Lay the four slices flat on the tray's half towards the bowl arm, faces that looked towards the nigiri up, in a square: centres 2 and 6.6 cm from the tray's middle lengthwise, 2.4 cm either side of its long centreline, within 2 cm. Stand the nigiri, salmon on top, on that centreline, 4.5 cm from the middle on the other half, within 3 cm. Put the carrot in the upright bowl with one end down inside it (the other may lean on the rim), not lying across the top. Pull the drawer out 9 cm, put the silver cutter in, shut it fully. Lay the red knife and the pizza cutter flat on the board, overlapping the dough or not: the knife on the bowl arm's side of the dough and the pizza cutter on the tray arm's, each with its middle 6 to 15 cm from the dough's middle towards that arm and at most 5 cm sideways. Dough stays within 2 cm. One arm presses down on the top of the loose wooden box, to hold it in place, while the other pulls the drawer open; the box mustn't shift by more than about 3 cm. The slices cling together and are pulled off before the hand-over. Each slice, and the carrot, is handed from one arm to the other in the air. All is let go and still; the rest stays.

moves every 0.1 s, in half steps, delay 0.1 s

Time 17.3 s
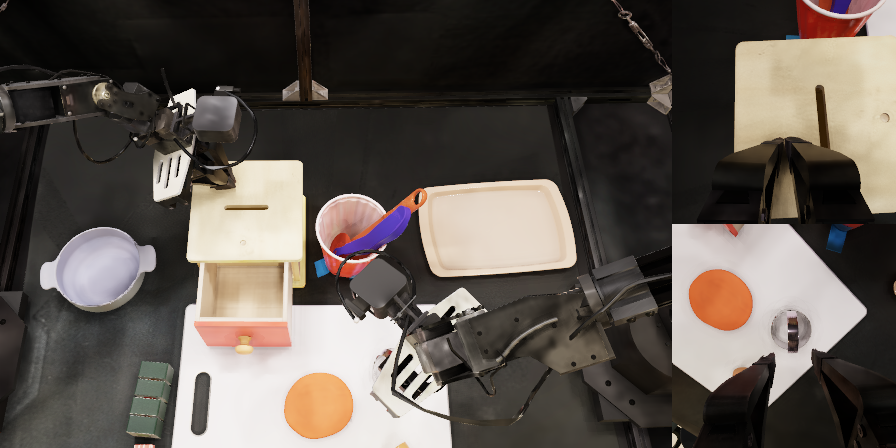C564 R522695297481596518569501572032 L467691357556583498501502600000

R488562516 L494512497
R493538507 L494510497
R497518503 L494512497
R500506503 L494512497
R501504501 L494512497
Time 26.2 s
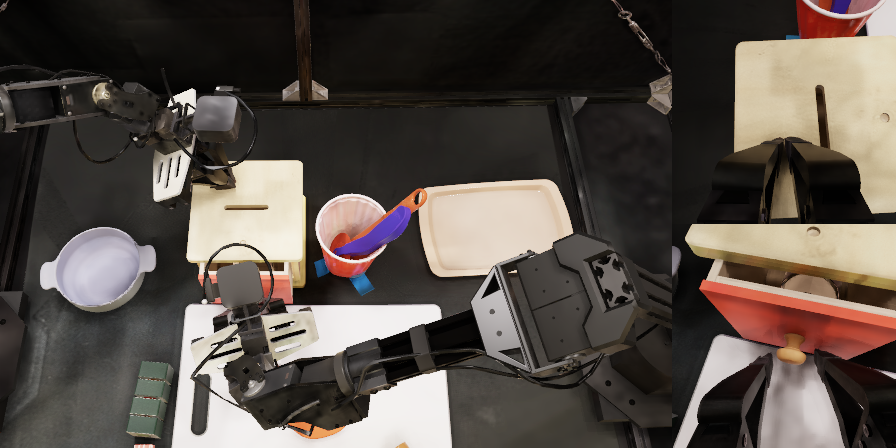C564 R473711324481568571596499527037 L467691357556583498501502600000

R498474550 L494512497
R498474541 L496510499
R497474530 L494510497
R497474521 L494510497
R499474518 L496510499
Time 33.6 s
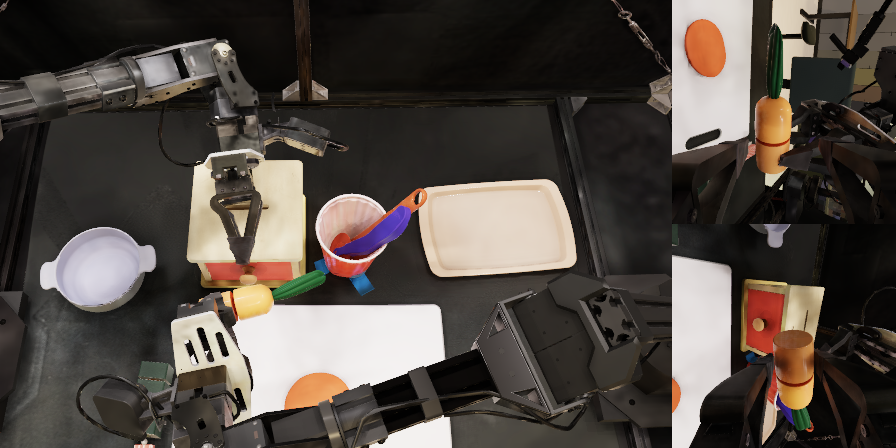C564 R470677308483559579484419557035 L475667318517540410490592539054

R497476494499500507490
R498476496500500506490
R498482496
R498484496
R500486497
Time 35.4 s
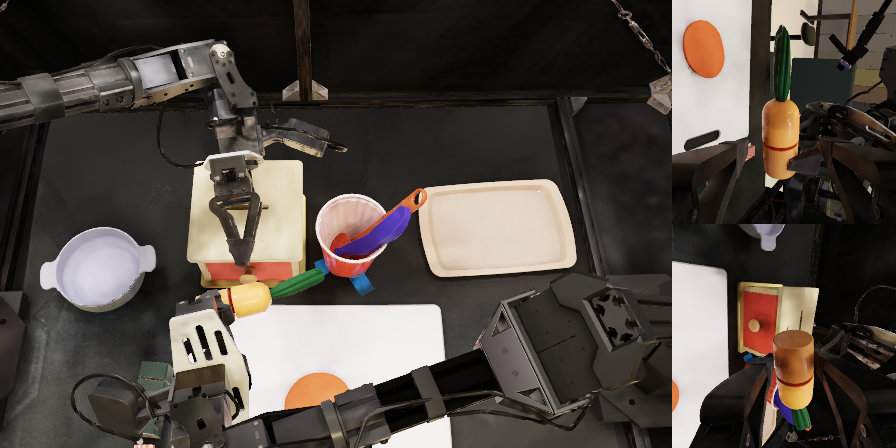C564 R469674308481559579486419557035 L476667316518541410491591540054

L509526454
L509524460
L507522466
L502514480
L500510492
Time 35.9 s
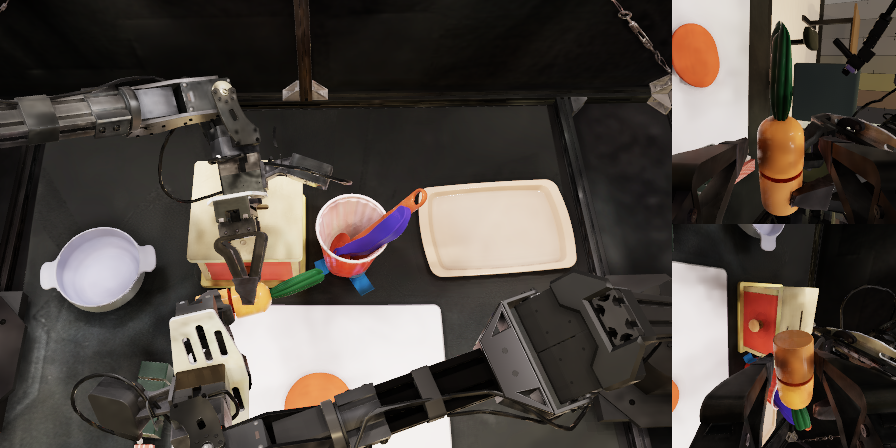C564 R469674308481559579486419557035 L477671308520541411492591540054

L499506499
L500508500
L500506500499500499467
L500506500499500499467
L499506501500500500480
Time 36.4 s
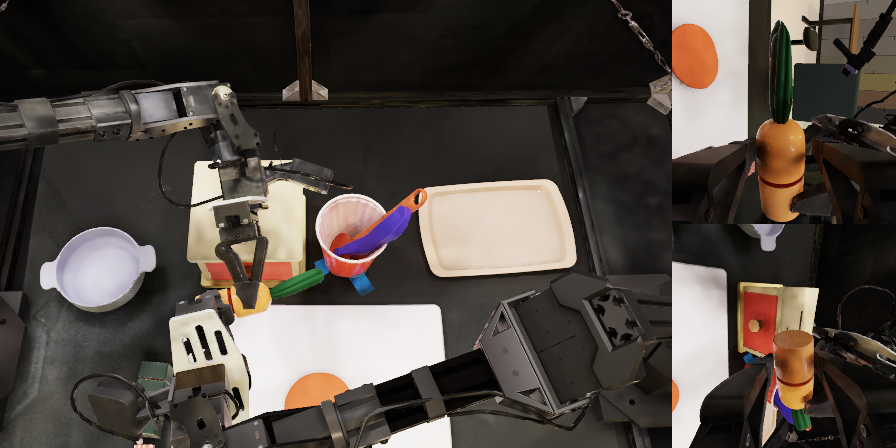C564 R469674308481558579486419557035 L478672307520541411492591540038

R500504503 L500504500500500500486
R500504503 L500504500500500500486
R500504503 L499502501500500500486
R500502503500500500520
R499502501500500500520
R500502503500500500515
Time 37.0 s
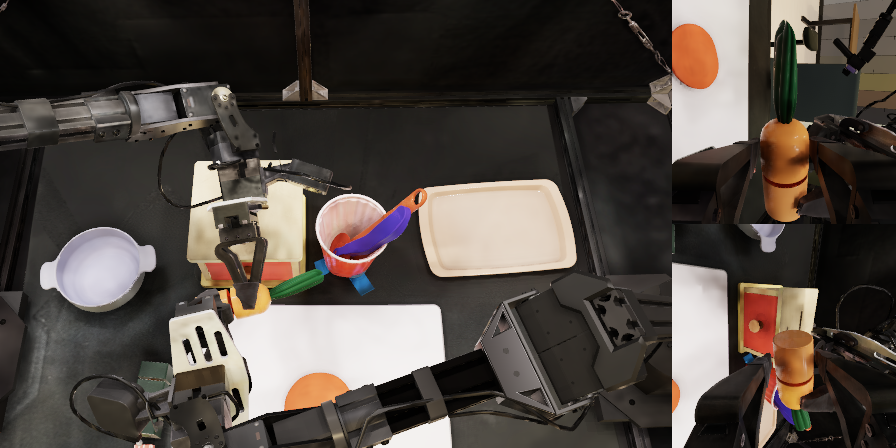C564 R469674308481559579486419557046 L477672307520541411493591540035

hold
hold
hold
R508486480
R513468455
R530456455491502498484 L487494523504504496490
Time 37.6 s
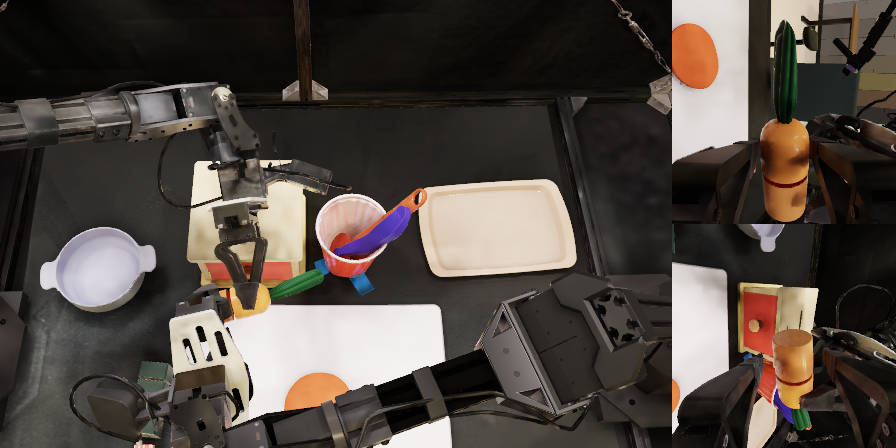C564 R470672307482559579486419557054 L477672307520541411493591540035

R547458457483502495484 L471488547508510491490
R573474506469504493490 L440502554520524472490
R593490552457506488500 L417520547532538456490
R602504584451510485500 L401532535540546450490
R607512600450514484500 L397536528541548451490
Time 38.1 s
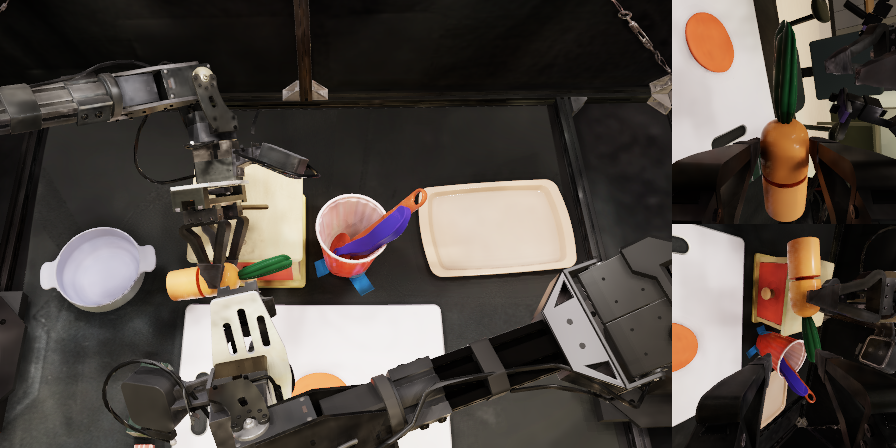C564 R484666306487574566484433572039 L466675315512549414519584551035

R607518594450512484500 L395538526541548451490
R606518585450510484500 L395540529541546451490
R605520581448510486500 L397542531540546453490
R605520581447510484500 L397544531540546453490
R603522580447510484500 L395546529540546453490
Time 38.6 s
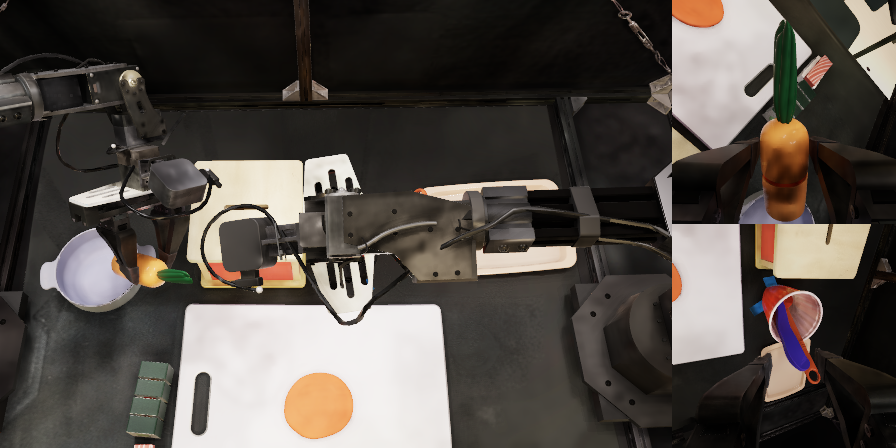C564 R507667327501594534486466593039 L444683321506571430570547554035

R603520580448510483500 L395546529540546453490
R587518565455508487500 L406542526536540457490
R572520549463508488500 L418538522529534465490
R539516522476504491500 L450528514517520481490
R514514502486500495500 L475516507507506495490
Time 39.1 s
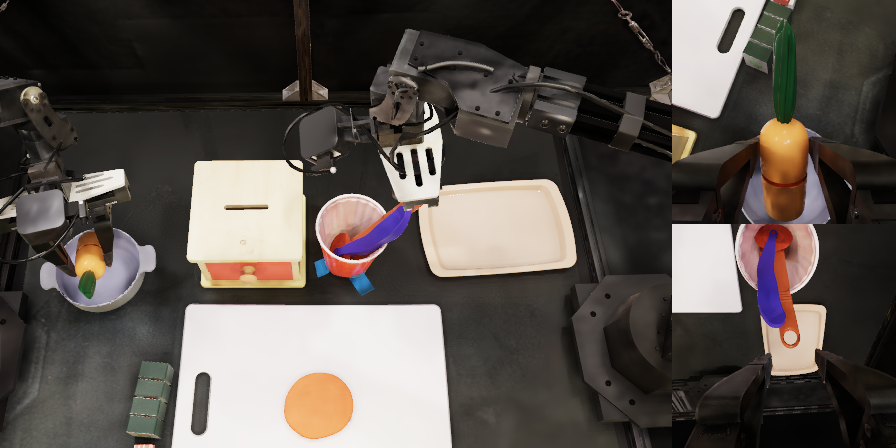C564 R527668343511599504493497600039 L426690327514584448595504532035

R501514490493496496500 L490510499
R497512492494496497500 L494508500
R498512493494496497500 L494510500
R497512492494496497500 L497508500
R498512496 L497508500
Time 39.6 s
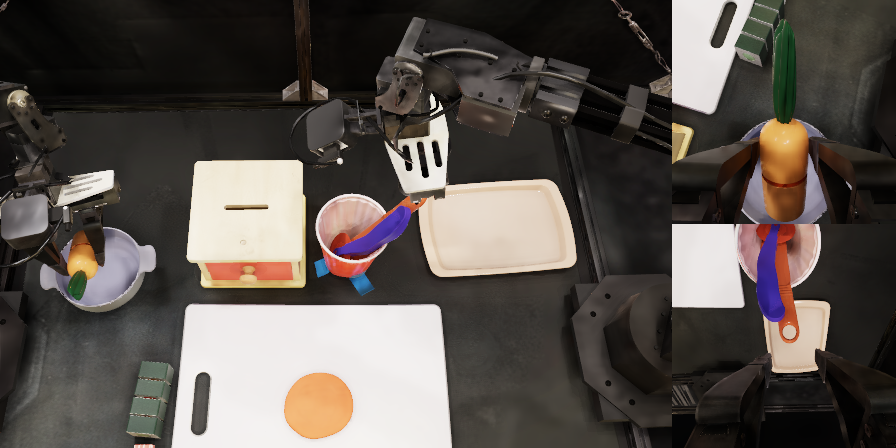C564 R528668343511599501493500600039 L424691328515585450595501530035

R500512497 L497506500
R499510499
R499508499
R500504500
hold
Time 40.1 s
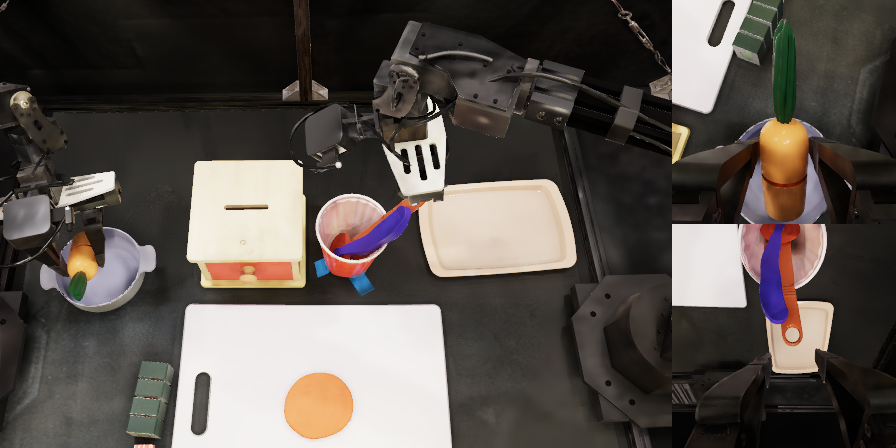C564 R528669343512599499492502600039 L424692328514585449595502531035

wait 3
R501524501501494501500 L504524501
R506550503501488501500 L506550500
R506556503501490501500 L506558500
R506550503 L504558498
R503530500 L504552498
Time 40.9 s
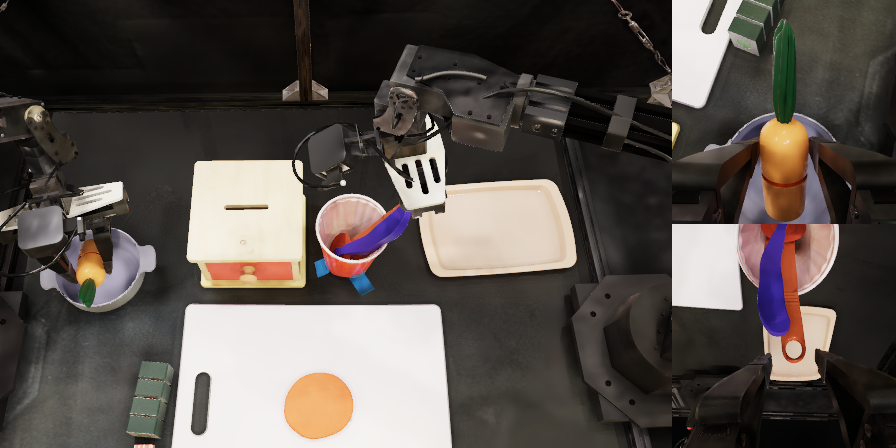C564 R529677343512599500487502599039 L424700328514585449595503531035

R501514501 L503550497
R501504501 L501530499
L501514499
R500500503503500500471
R500500503503500500470
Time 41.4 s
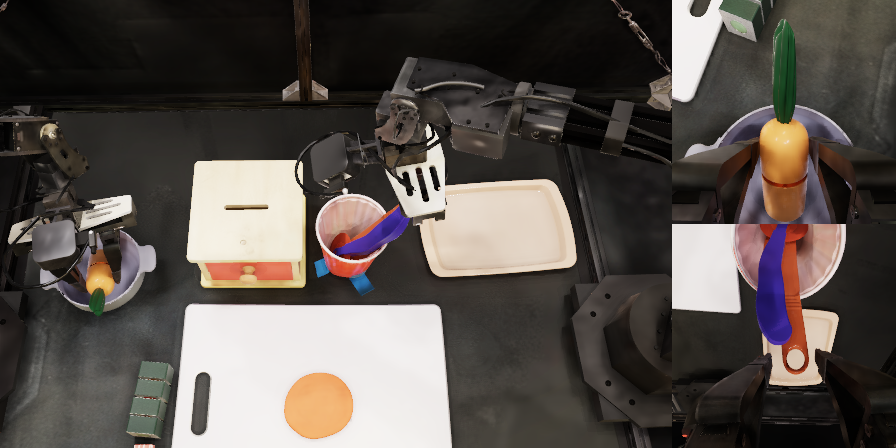C564 R529680343512599500486501599033 L424707328514585450595503531035

R499498501500500500483 L501500496499502499514
R499498499500500500487 L503498497500502500509
R500500500500500500487 L500500497500500500505
R500498500500500500487
hold
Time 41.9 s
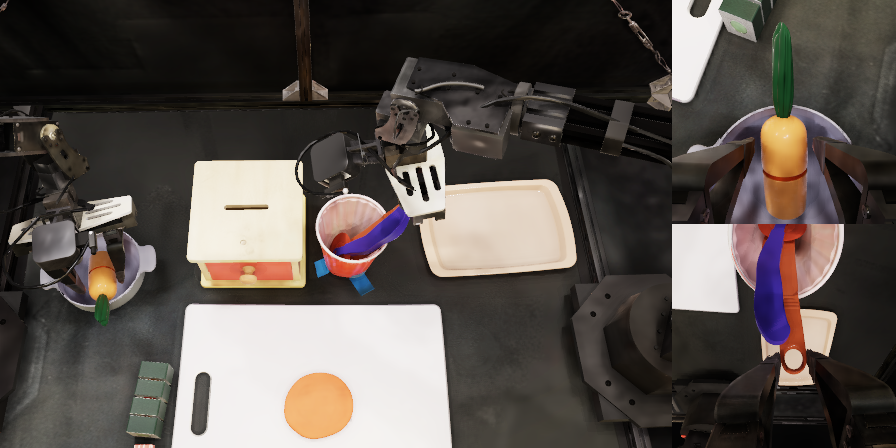C564 R529680343512599501486501599023 L424707328514585449595503531044

hold
R511480502 L499474507
R524460503 L497450516
R534438507 L495426523
R539426508 L496416529
R534406507 L505412515506506500506
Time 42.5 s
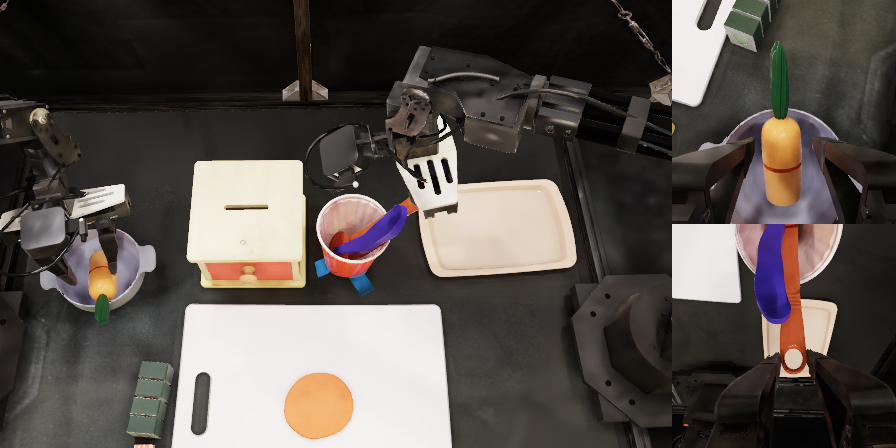C564 R533675343513599500486502599023 L424699329514585448595503531044

R526390507 L513410501508512500506
R512372508 L535462464516524501500
R503362506503502506490 L550516432523536502500
R480384474508514515490 L561550415527542500500
R458412445511526524490 L561560409526542502500
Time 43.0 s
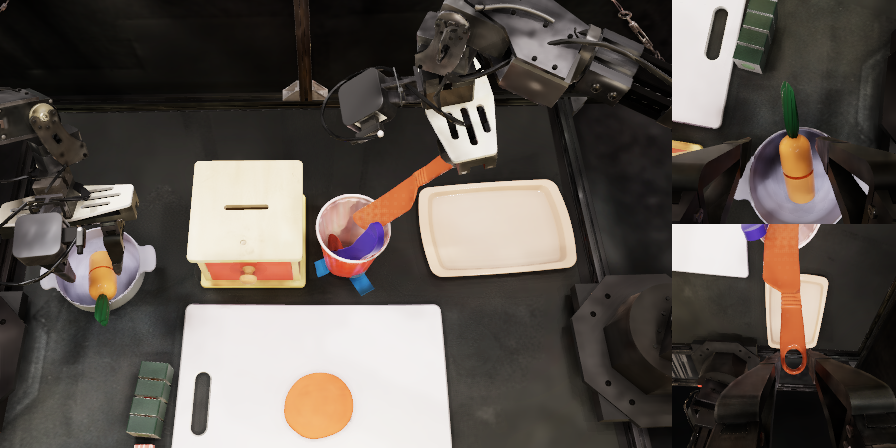C564 R537652343513599500488501599023 L430691323506590456599501515049

R436452413516534533490 L550556424521534503500
R424478393519536539490 L541546440517528502500
R422506392520536540490 L523528469510514501500
R427528396519536539490 L512512489506504500500
R430544401519536536490 L506504503
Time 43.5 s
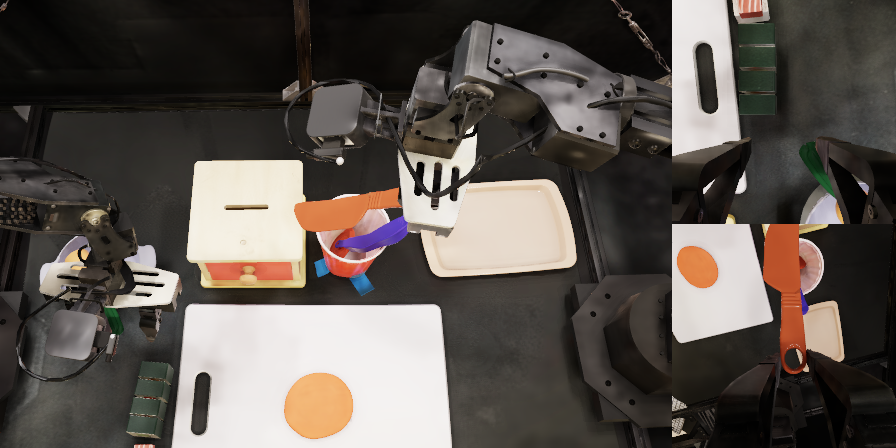C564 R522646324492599512519489598023 L439700308496594467600502493049

R432552406517534535490 L503502503
R435562411517532535490
R436572415517532532490
R437578418517530529490
R438584420518530527490
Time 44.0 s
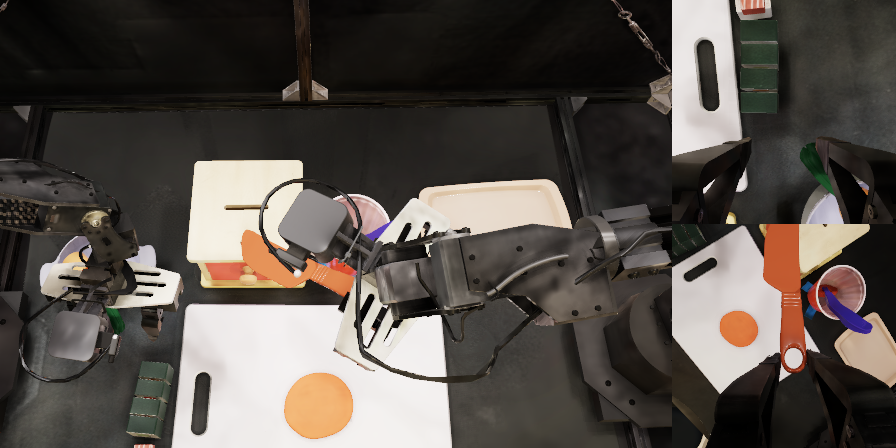C564 R507660303473592530551487585022 L440700309496595468600502494049

R441590425517528526490
R443592426517526526490
R447596430517524523490
R449596435517524523490
R446594435515524525490
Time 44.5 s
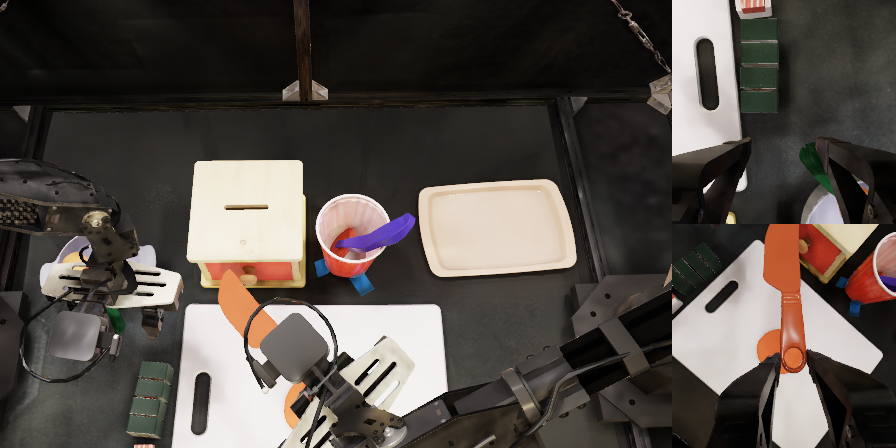C564 R495682287467582547573490568022 L440700309496595468600502494049

R444590436514524526490
R447590436513522525490
R449590437513522525490
R459578452509516519490
R470566467506508514490
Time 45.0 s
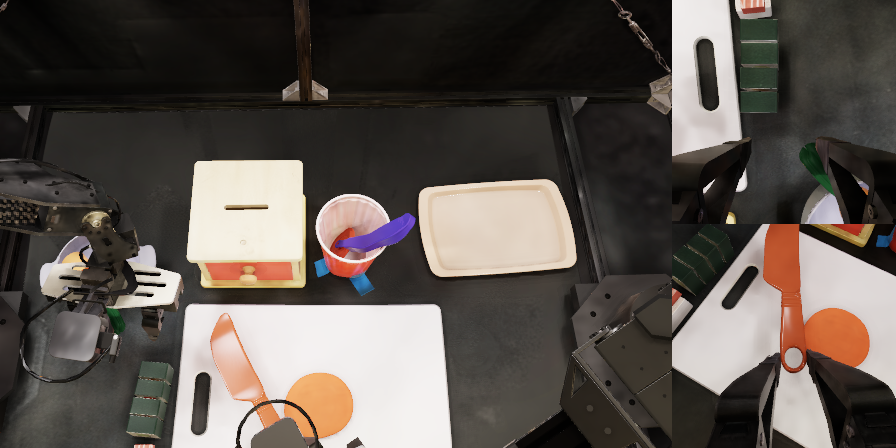C564 R486705274466571561586497552022 L440701309496595468600502494049

R478548486503504508490
R484536494502502507490
R488512495500500506490
R489494498500498506490
R490490496
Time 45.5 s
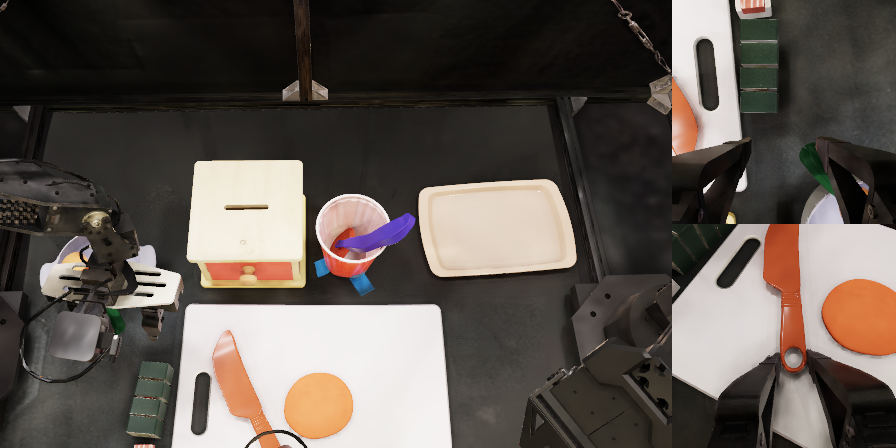C564 R484717271466568565587498549022 L440701309496595468600502494049

R491490498
R493492496
R494490497
R494490497
R494492497
R496492496
R497494497
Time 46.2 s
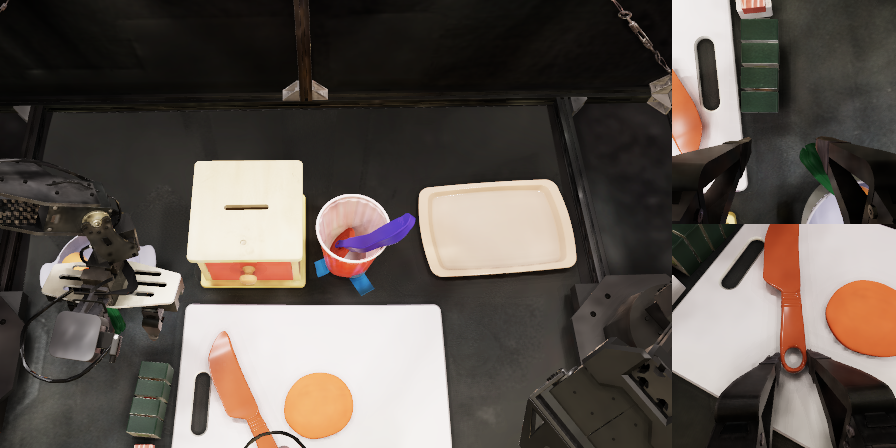C564 R483716271464568564587499549022 L440700309496595468600502494049

R499496499
R500496500
R499496499
R499496499
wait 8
R499498501499500501514
R500498503500500500513
R500498500500500500509
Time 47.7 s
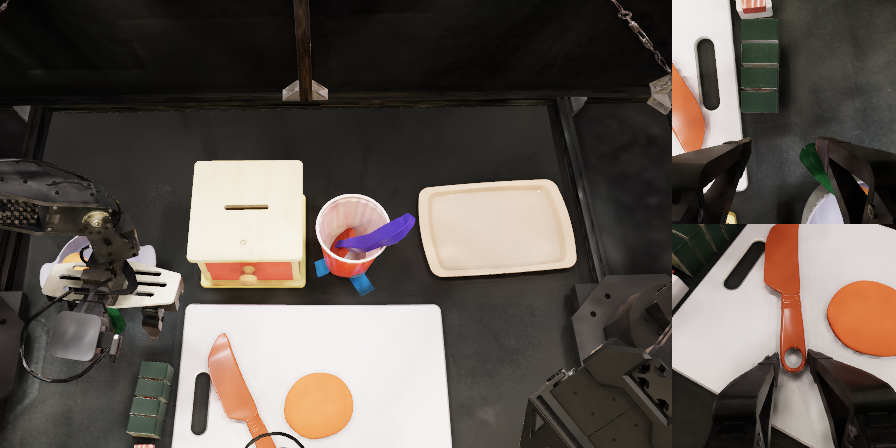C564 R482716271464567564587500549029 L440700309496595468600502494049

hold
hold
hold
R504472496
R507446490
R524432521497496476512
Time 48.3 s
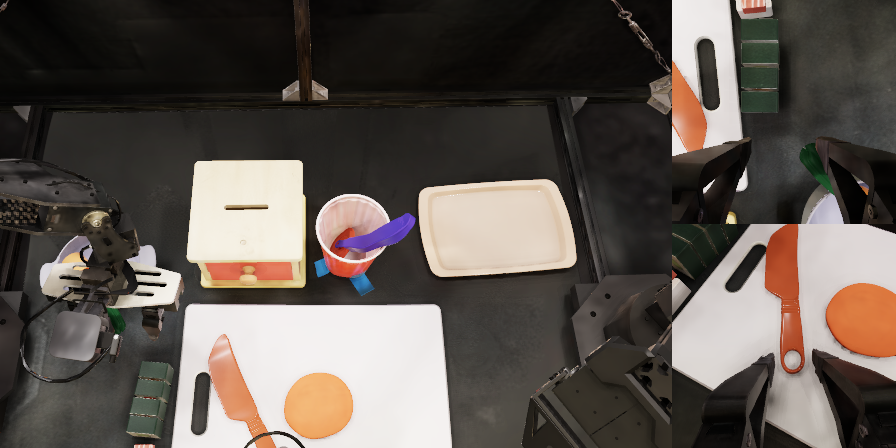C564 R483713271464567564587500549034 L440700309496595468600502494049

R538432551495492455512
R550442588491490438507
R555456618489490428500
R559464626482486430500
R563464622474482433500
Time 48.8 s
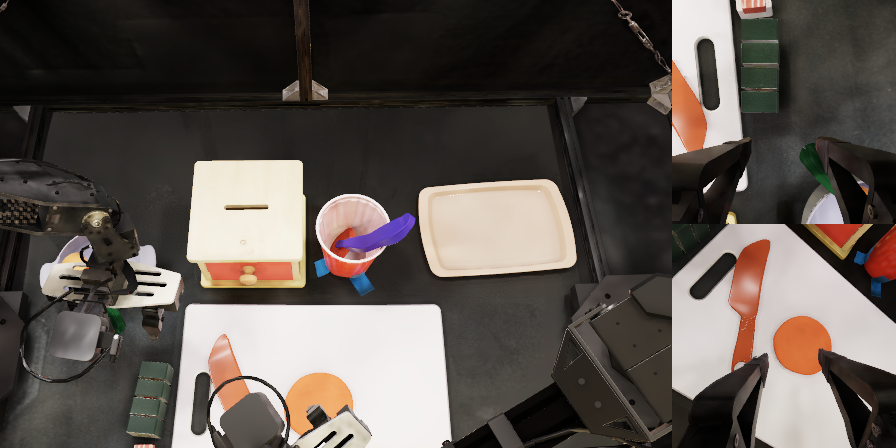C564 R491699283486580558573470561045 L440700309496595468600502494049

R564464614467476441500
R562464613460472445500
R562466610455466454500
R562466610451464461500
R561466609449460473500
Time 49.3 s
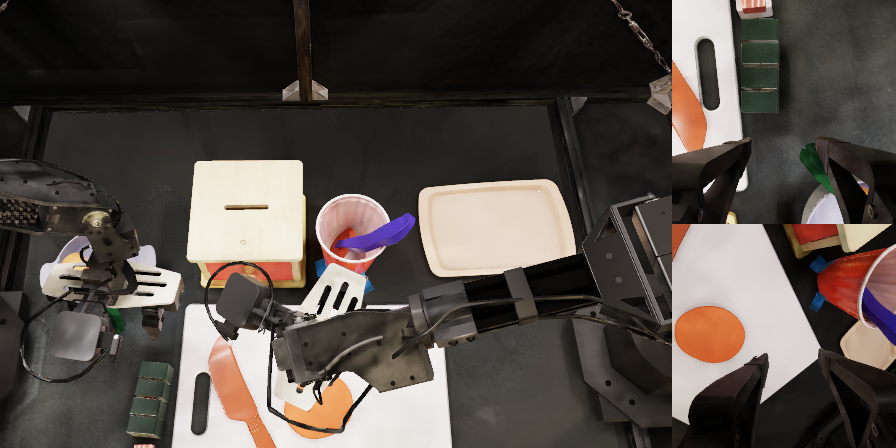C564 R504689308511593534537465586045 L440700309496595468600502494049

R560468606447458481500
R557468603446456489500
R556468602445456496500
R550474585450460501500
R540478574456466504500
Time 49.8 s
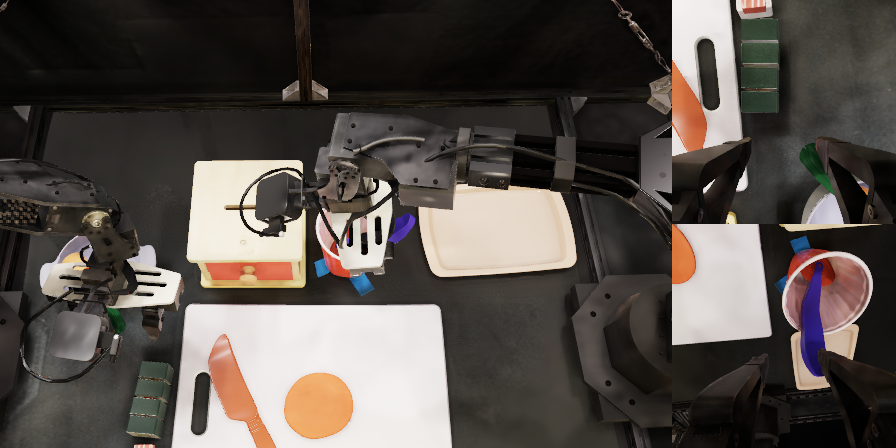C564 R517678331515599501497499600045 L440700309496595468600502494049

R520488540473480503500
R505498515486494501500
R494504497493498502500
R493506496
R494508497
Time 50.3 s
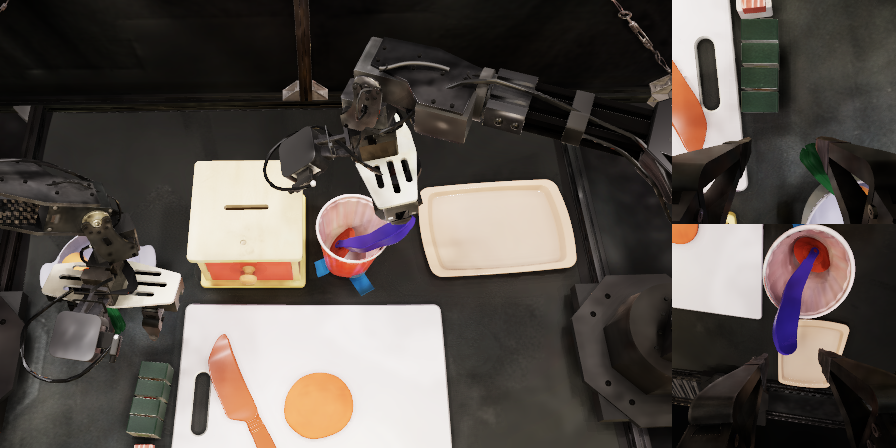C564 R522675338514598489486513598045 L440700309496595468600502494049

R494508497
R494508500
R497508500
R499508501
R499506501
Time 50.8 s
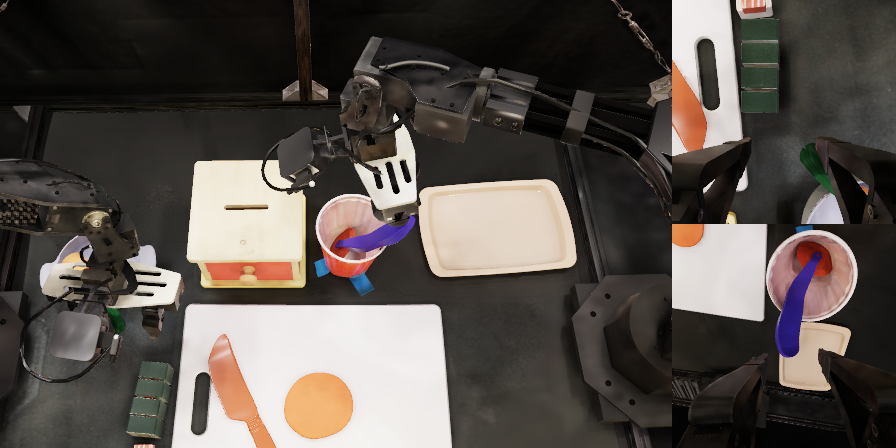C564 R521675338513598488485514598045 L440700309496595468600502494049

R500506503
R500502503
hold
hold
hold
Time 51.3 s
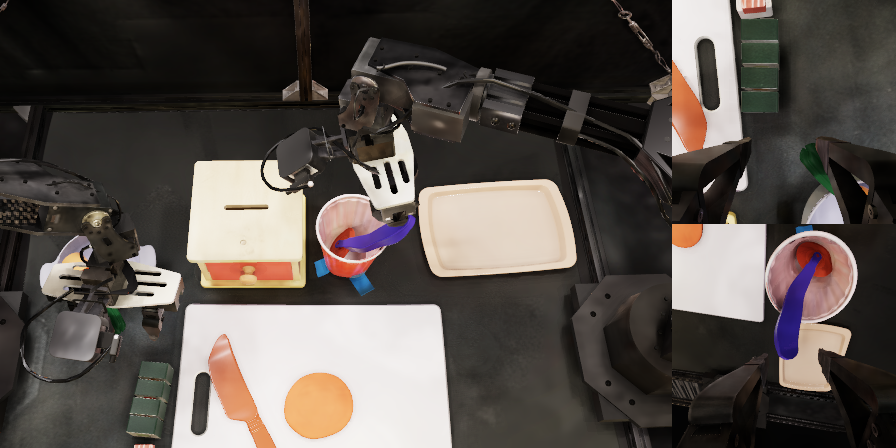C564 R521676338513598487485515598045 L440700309496595468600502494049

hold
R503514497496524499500 L518506489
R504526493493548499500 L537512483
R508546491491556498500 L537530474
R512558487491552498500 L528544472
R512558484494530497500 L514552475
R510552482499512499500 L503556476
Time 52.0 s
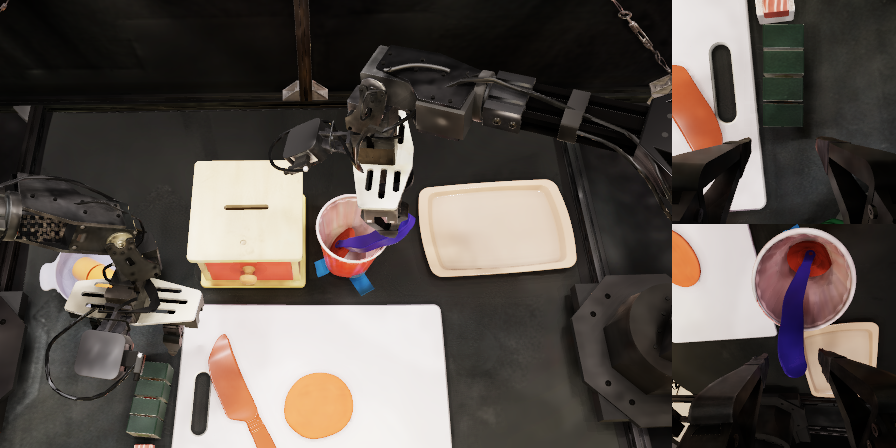C564 R520683337508598479517519597045 L446706305497595468600501494049

R509532487 L495552479
R508518491 L492546482
R507508490 L491528489
R508506491 L491516495
R507506493498500496469 L493508496
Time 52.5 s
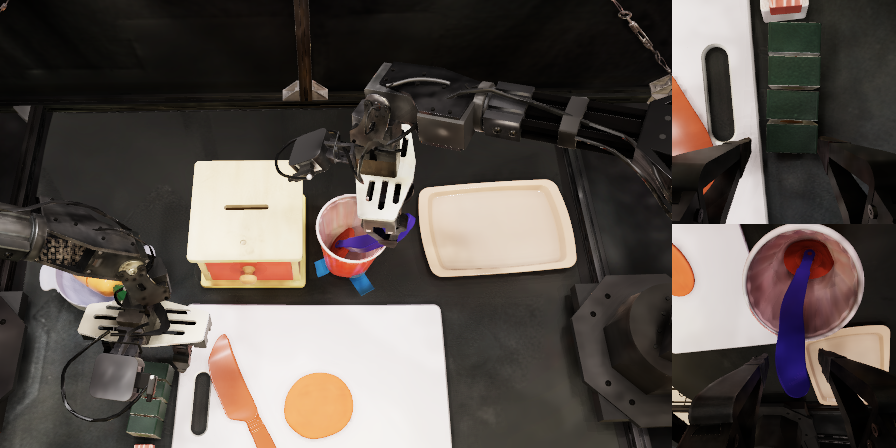C564 R521688336507598479520519596045 L447714302497595469600501496049

R505504491499500499469 L491506498
R505502494499502499481 L491504498
R505504494499500499488 L491504498
R504504496499500499488 L493504496500504503472
R503502497499500499488 L497502497499502501472
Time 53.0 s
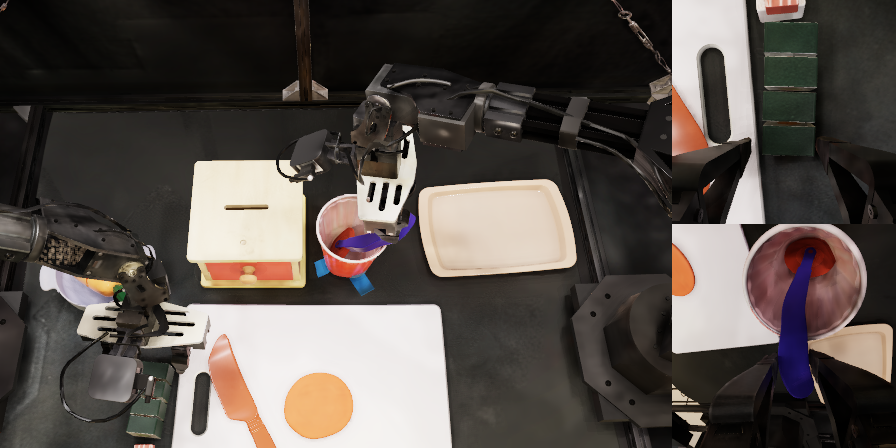C564 R521688336507597479521519596027 L446715301497595468600502495043

L499500499500502500483
R503502497 L497500500500502500486
L499500501500500500486
L499500499500500500486
R510476495
R517452494
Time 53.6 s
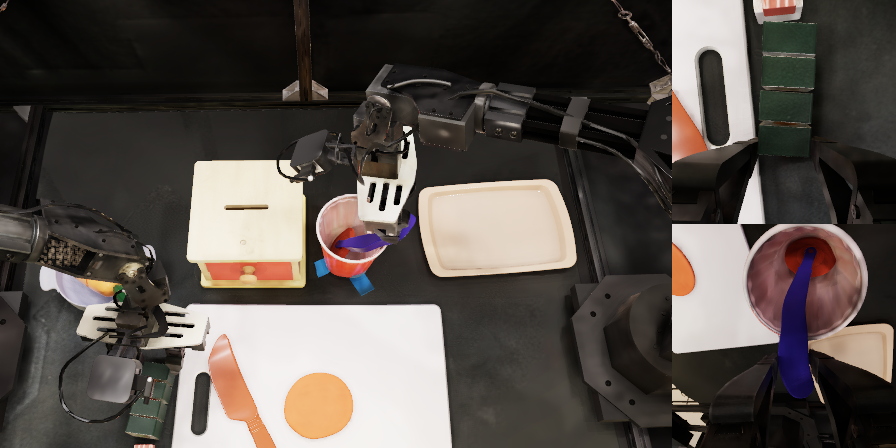C564 R521688336508597478521520596027 L446715301497595468600502494036

R518412495 L500496503507500501490
R510384498 L499490507514500499490
R501366501 L501488514532500497490
R495358506505500507490 L504488520545500495490
R497384494502488515490 L507488519553504492490
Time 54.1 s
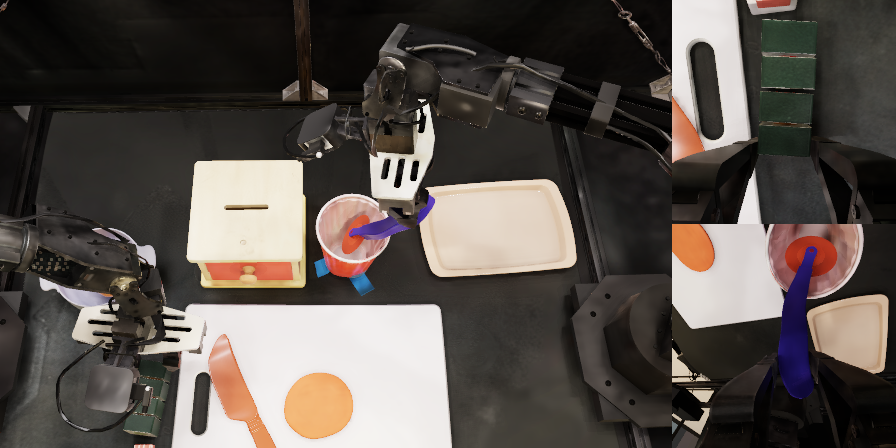C564 R525670334511597477521521596027 L445714302495598480600504495036

R501410482497478524490 L510486522558504490490
R501478463492462539490 L511474526545504492490
R505534450487450547490 L511464526534504493490
R509572443486446552490 L511446532507500495490
R510586441483446552490 L516432528487500496490
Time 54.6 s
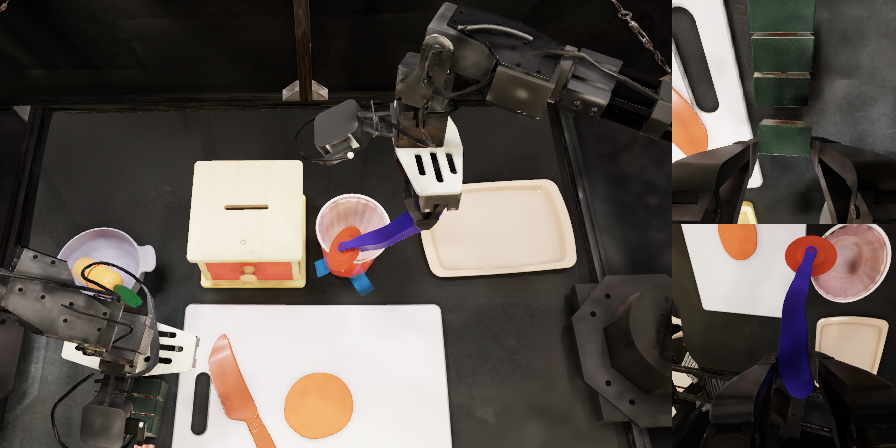C564 R527664326496596471489528595027 L444709306497599513600503493036

R511588443483448552490 L517448523486498495490
R510590444481450550490 L516470515494494495490
R510588444483450549490 L514484505498496496490
R509586446482450546490 L514488502
R509584446482452546490 L514490502500498494490
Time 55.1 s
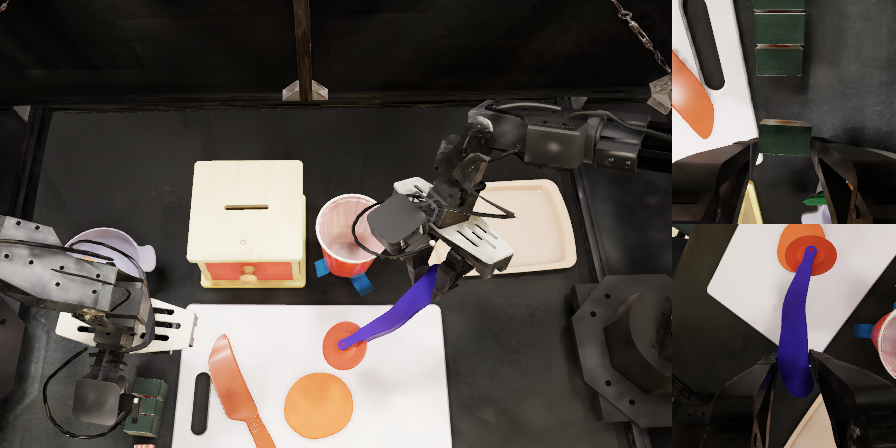C564 R531684312479585452437526573027 L444703309497600507600504493036

R510586447481454542490 L517490502500498494490
R510586450481458539490 L514490502
R510586450482458538490 L509494502
R508582464486468528490 L503498503
R506578476488480516490
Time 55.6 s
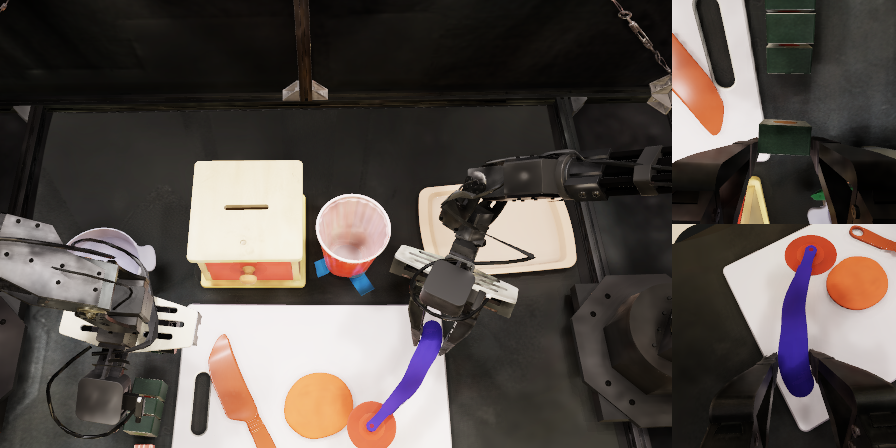C564 R534703300475570433408505539027 L446702309499600507600502493036

R502564486492492506490
R503554494
R501532499
R500516500
R501506499
